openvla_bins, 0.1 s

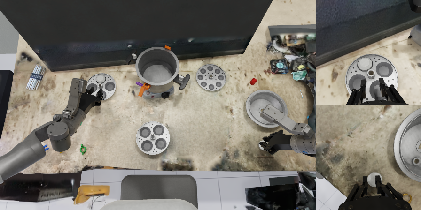R 375 130 794, -24 15 96, 67 -69 28, 16. L -241 -56 880, 24 -61 76, 96 26 -9, 27. Camera 849, 0 -34 -94

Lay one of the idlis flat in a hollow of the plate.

132 130 128 128 131 128 58 128 128 128 128 128 128 91
